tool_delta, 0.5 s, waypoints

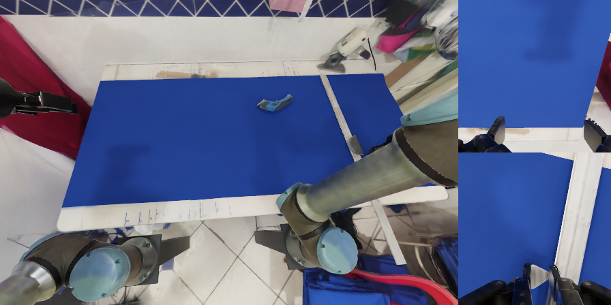R 697 714 321, 0 100 0, -97 0 -24, 23. L -403 352 262, -3 89 46, -100 0 -7, 88. Camera 763, 3 91 41, 100 -4 0

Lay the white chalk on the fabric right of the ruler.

R526474510500500500477
